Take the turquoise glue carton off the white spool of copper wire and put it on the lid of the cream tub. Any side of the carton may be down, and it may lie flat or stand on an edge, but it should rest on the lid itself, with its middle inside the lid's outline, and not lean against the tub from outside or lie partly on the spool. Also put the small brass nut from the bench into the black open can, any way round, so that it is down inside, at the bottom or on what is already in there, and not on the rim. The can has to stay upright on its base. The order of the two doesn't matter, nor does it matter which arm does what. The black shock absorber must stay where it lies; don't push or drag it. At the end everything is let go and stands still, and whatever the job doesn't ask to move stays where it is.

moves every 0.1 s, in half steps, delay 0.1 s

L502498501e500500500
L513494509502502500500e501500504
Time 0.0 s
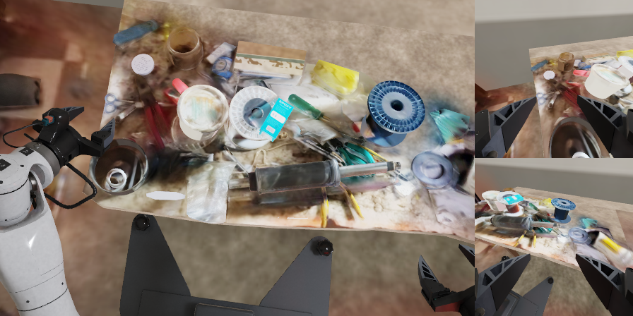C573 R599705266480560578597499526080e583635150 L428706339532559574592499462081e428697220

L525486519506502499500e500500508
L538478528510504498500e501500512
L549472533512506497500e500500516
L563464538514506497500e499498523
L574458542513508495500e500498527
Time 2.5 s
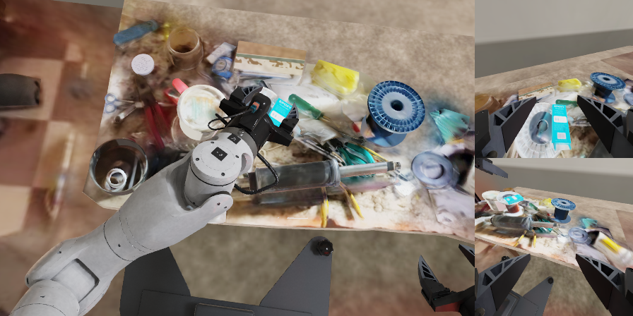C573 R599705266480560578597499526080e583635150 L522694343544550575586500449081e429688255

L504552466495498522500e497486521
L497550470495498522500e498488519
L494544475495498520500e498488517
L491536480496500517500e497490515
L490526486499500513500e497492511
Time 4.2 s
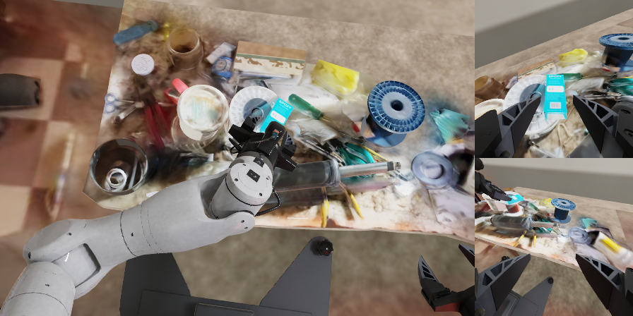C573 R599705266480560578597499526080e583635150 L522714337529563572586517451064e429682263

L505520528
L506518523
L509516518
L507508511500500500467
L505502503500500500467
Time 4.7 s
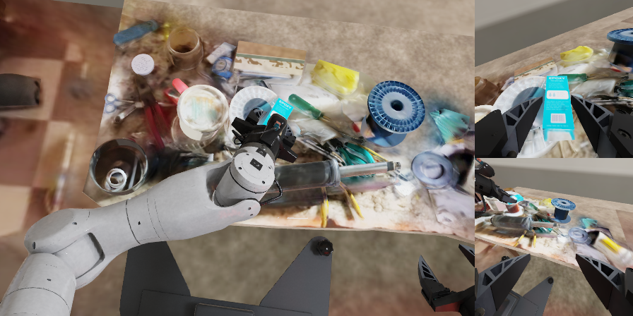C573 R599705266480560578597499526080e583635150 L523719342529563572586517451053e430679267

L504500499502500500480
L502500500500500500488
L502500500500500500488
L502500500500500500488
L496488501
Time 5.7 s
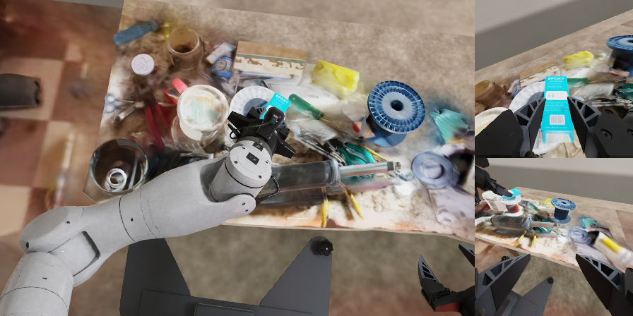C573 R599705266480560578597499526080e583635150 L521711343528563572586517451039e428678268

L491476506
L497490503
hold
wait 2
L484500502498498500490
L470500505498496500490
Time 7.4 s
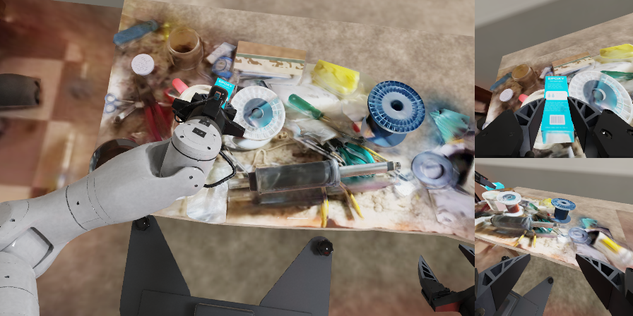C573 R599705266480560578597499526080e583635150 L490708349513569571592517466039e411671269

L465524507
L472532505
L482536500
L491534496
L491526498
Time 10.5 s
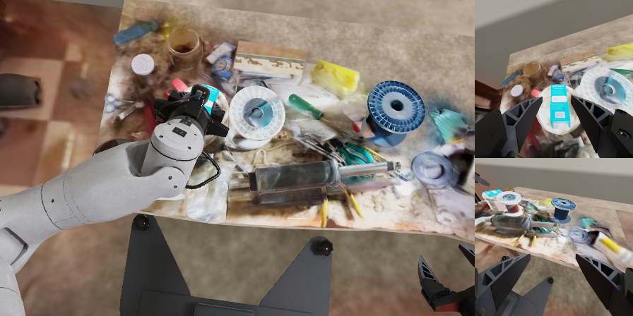C573 R599705266480560578597499526080e583635150 L483704348512569571593518467059e403665269

L484502518501502498500e481484498
L473500525503502497500e475478498
L468500528503504497500e468472495
L459498533504506499500e464466494
L451496537506506499500e461462491
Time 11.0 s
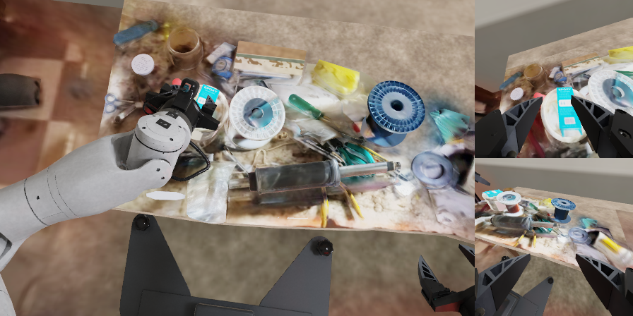C573 R599705266480560578597499526080e583635150 L479705352517568571592515463059e397660268

L444492539505506497500e458458488
L437492536505508497500e454456482
L429486536506508499500e454454478
L424486533506508499500e455452474
L416480529506510499500e456450470
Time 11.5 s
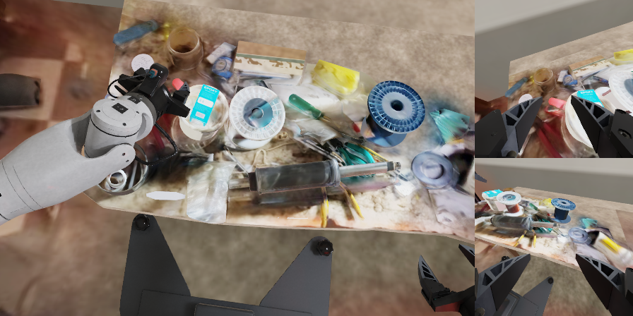C573 R599705266480560578597499526080e583635150 L466703360526564572589513456059e387650264

L409480522504510499500e454450464
L403476516504510499500e457452459
L403476507502512500500e460454454
L399476498500512500500e463456449
L398474488500510500500e466458445
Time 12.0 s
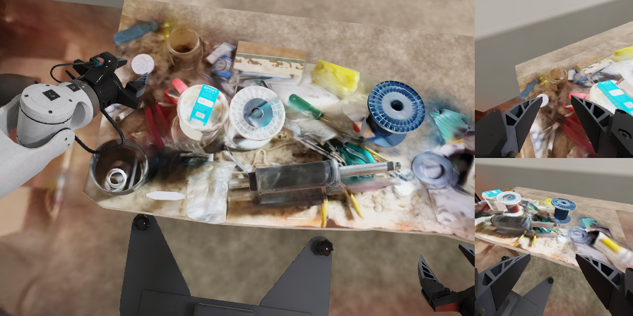C573 R599705266480560578597499526080e583635150 L446698363537562569583512445059e376638254

L398476478500510500500e467462442
L399478467498512500500e473466439
L401482458496510499500e477470440
L406484453496510499500e479474439
L413486447496510499500e484478442
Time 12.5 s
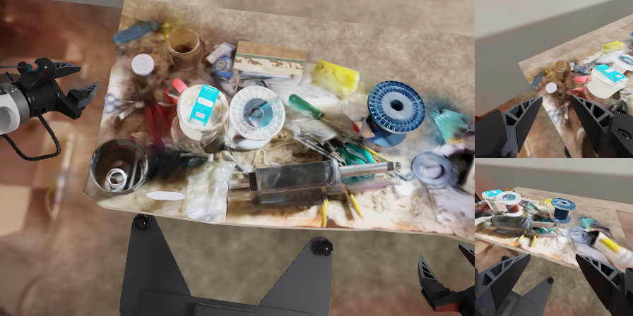C573 R599705266480560578597499526080e583635150 L423693354546563562576509435059e369630240

L418488444494508499500e488482443
L426492442494506499500e491486447
L437494443493506498500e492490452
L445494445493506498500e496494458
L454494454496504499500e497496464
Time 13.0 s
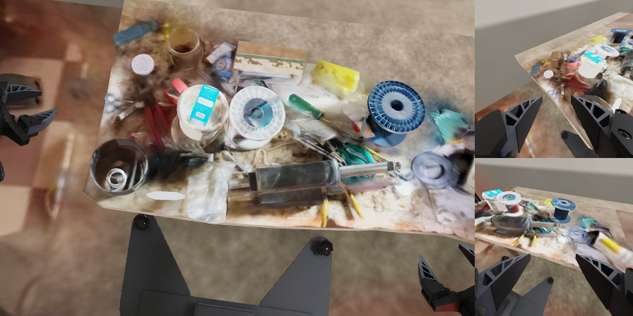C573 R599705266480560578597499526080e583635150 L407692339553566554570503428059e366626227

L464494463496504499500e499496471
L474498471e499498480
L484498485e499498488
L494500493e501500494
hold
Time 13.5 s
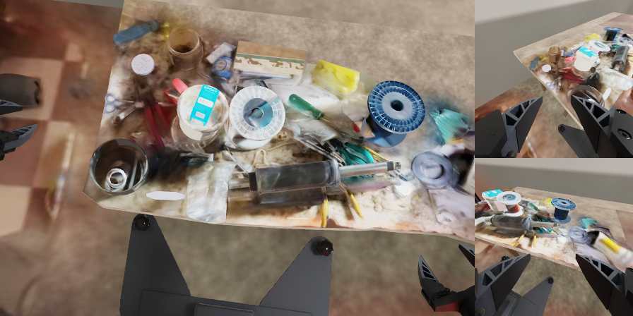C573 R599705266480560578597499526080e584635150 L400691331554567551568500427059e366625221

hold
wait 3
R499500502e503500503
R498504509498496500500e513500509
R494508518496492501500e526500521
R493512529496490501500e537500532
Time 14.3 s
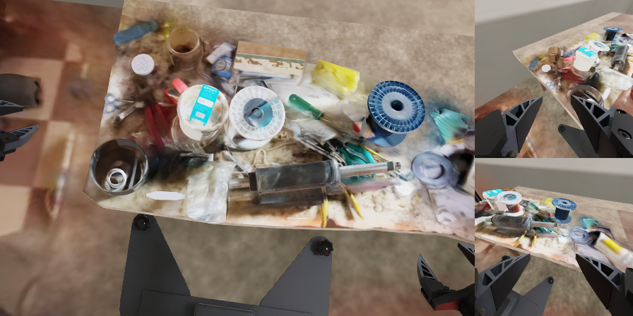C573 R599706267479560577596499527080e585635151 L400691331554567551568500427059e366625221

R487514538495488503500e548498544
R483518547492484502500e555498557
R480520554492480500500e560498570
R474520562490478500500e561496582
R469520567490478500500e560492594
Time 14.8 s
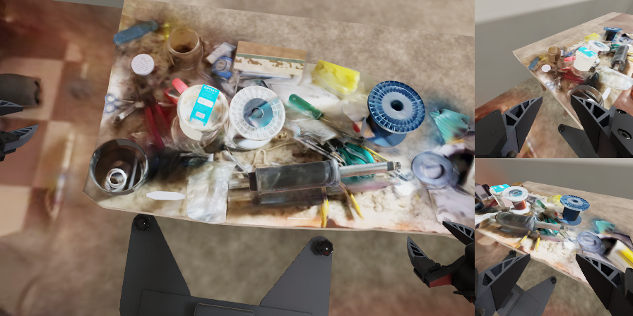C573 R595710278468564570592502540080e597634165 L400691331554567551568500427059e366625221

R465518575489476498500e557490606
R459520578489474497500e551490615
R452518582488472495500e541488626
R444516584488472493500e530484631
R438514585488472493500e519484635
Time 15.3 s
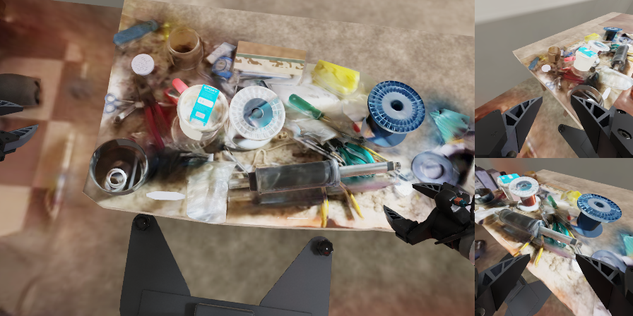C573 R585714297456571555581505558080e609631192 L400691331554567551568500427059e366625221

R432510585490472492500e506484634
R426506584491474490500e493480633
R424504578493474487500e480476630
R419504573493476487500e470478623
R418502567495476487500e460480615
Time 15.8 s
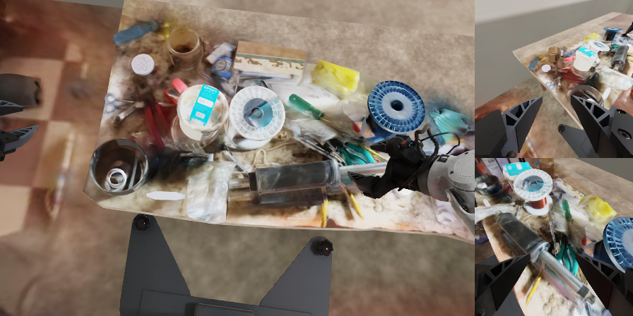C573 R567716317451579538566505575080e609627224 L400691331554567551568500427059e366625221

R415498564497478488500e454480606
R419498555497480488500e449482595
R423498548497482488500e448484583
R429496540498484490500e449486570
R436496532498486492500e454488557
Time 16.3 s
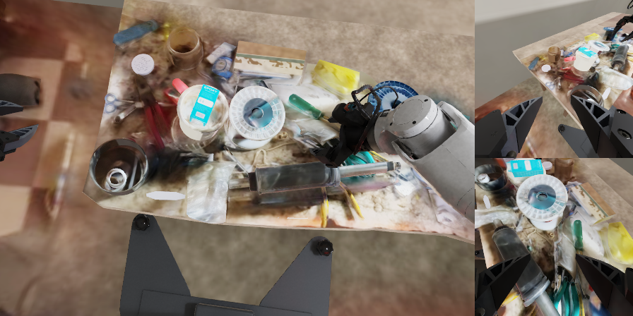C573 R547716331454584527553502585080e598622248 L400691331554567551568500427059e366625221

R448496525499488494500e461490544
R463498517501492494500e471492532
R480498511e483496516
R493500504e494498508
hold
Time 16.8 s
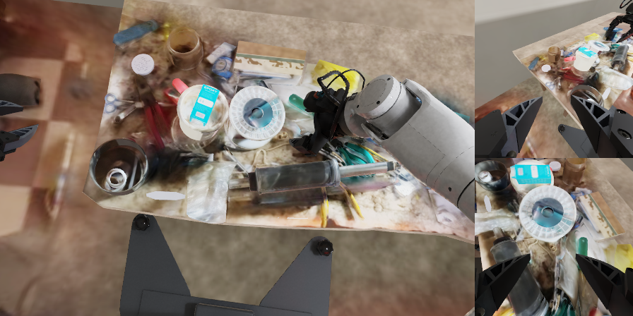C573 R537715335456587523546500589080e590621257 L400691331554567551568500427059e366625221

hold
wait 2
R496538509e484518518
R484610518e453554544
R480636509e444568549
R487582497e467542527
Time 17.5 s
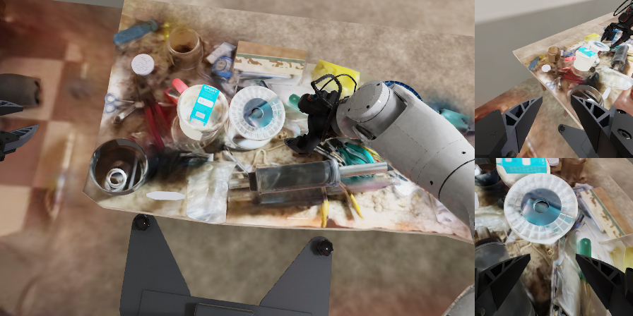C573 R535727338455586524547499589080e586625261 L400691331554567551568500427059e366625221

R498522500
hold
hold
hold
hold
R495506503500498500479
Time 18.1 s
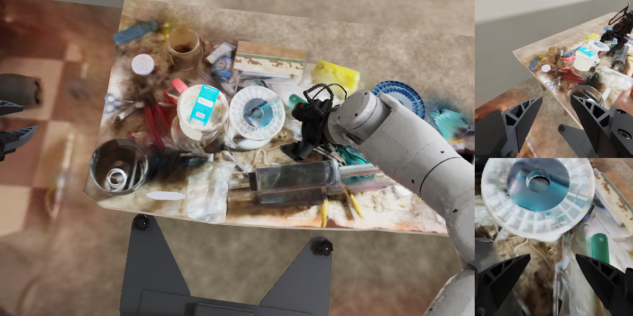C573 R534734338456587523546500589080e582630264 L400691331554567551568500427059e366625221

R491514504500498500479
R488520503498500500465
R488520503498500500476
R492512502500500500486
R492510502500500500493
